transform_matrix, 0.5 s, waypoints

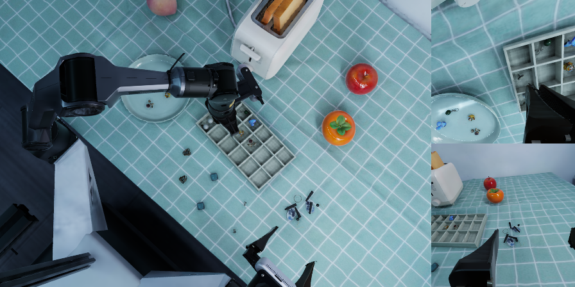R 172 -299 125, 93 0 -37, -4 -100 -7, 100. L 311 21 50, -1 1 -100, -36 -93 0, 12. Camera 113 -146 1030, 14 13 -98, 66 -75 -1
right matrix: 0.371 -0.035 0.928 0.172 -0.082 -0.997 -0.005 -0.299 0.925 -0.074 -0.372 0.125; gripper: 0.100
left matrix: 0.931 -0.364 -0.008 0.311 -0.364 -0.931 0.008 0.021 -0.010 -0.005 -1.000 0.050; gripper: 0.012

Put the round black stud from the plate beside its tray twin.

left matrix: 0.931 -0.364 -0.002 0.317 -0.364 -0.931 0.005 0.021 -0.004 -0.004 -1.000 0.042; gripper: 0.000
